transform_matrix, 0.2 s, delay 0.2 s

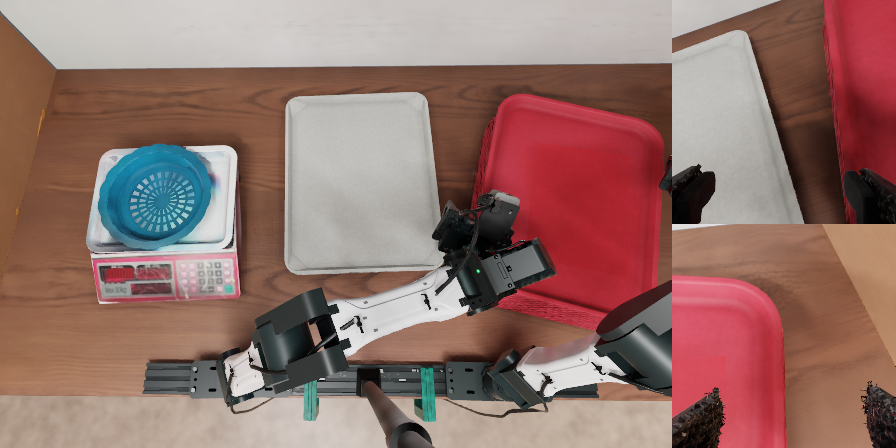R 377 -585 208, 70 -31 -64, -28 -95 15, 63. L 290 -176 191, 84 -10 -54, -25 -94 -22, 62. Camera 32 45 916, 31 2 -95, 1 -100 -2
right matrix: 0.655 -0.279 0.702 0.377 -0.071 -0.948 -0.310 -0.585 0.752 0.153 -0.641 0.208; gripper: 0.063
left matrix: 0.489 -0.249 0.836 0.290 -0.315 -0.944 -0.097 -0.176 0.814 -0.216 -0.540 0.191; gripper: 0.062

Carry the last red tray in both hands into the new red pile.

right matrix: 0.641 -0.273 0.717 0.368 -0.052 -0.948 -0.315 -0.579 0.766 0.164 -0.622 0.225; gripper: 0.064
left matrix: 0.486 -0.254 0.836 0.296 -0.288 -0.950 -0.121 -0.164 0.825 -0.182 -0.535 0.214; gripper: 0.063
